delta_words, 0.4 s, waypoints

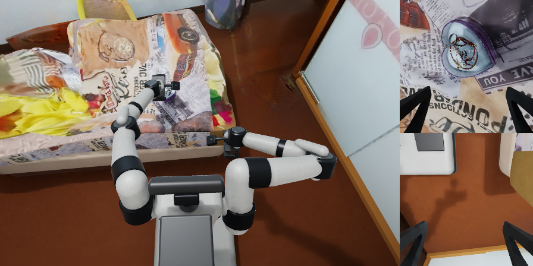R 142 1053 454, 0 100 -4, -1 4 100, 89. L -206 1067 801, 0 92 40, 3 40 -92, 89. Camera 1171, 0 89 46, 100 0 0

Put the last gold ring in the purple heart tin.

R open 1 L left 5 up 3 near 5 tipnear 2 open 1
